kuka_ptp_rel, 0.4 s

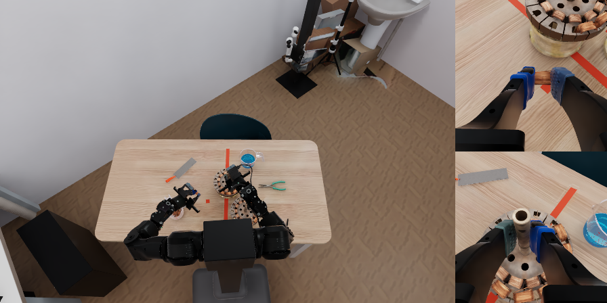R joints 21 20 -34 91 20 -3 -29, 365 -12 184, 72 41 -55, 50 -87 2, 14. L joints -23 -57 56 83 -45 -21 -3, 299 142 140, 56 -61 -56, -74 -68 0, 17. Camera -161 -8 1370, 48 -1 -88, -6 -100 -2

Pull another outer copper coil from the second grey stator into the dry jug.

R: PTP_REL {A1 -2.16, A2 -7.41, A3 -2.73, A4 0.14, A5 -11.59, A6 -17.68, A7 -2.92}
R: GRIP(0.0)
L: PTP_REL {A1 5.05, A2 -7.63, A3 -0.35, A4 -2.19, A5 -1.84, A6 -1.67, A7 -7.05}
L: GRIP(0.0)
